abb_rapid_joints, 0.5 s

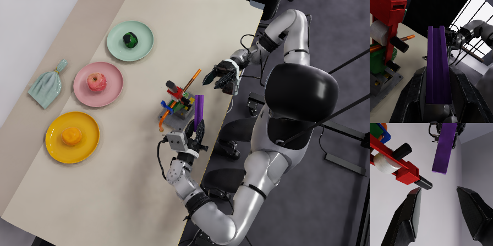R joints -63 -85 99 -31 -68 41 -51, 225 -56 214, 33 91 26, -84 15 53, 43. L joints -54 97 -62 -22 -103 7 -55, 214 70 206, 9 -99 -8, -84 -12 54, 25. Camera 153 304 972, 12 -27 -96, -91 -40 0
T_ROB_R: MoveAbsJ [-63.2,-84.7,99.3,-31.1,-67.7,40.7,-51.1], vmax, fine, tool0;
T_ROB_R: g_MoveTo 43.1;
T_ROB_L: MoveAbsJ [-54.1,96.7,-62.4,-22.1,-103.3,7.0,-55.0], vmax, fine, tool0;
T_ROB_L: g_MoveTo 24.9;

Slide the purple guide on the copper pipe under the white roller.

T_ROB_R: MoveAbsJ [-59.1,-80.3,100.9,-37.2,-70.8,47.2,-46.1], vmax, fine, tool0;
T_ROB_R: g_MoveTo 43.0;
T_ROB_L: MoveAbsJ [-58.4,88.2,-61.4,-19.3,-104.8,12.1,-55.0], vmax, fine, tool0;
T_ROB_L: g_MoveTo 0.0;
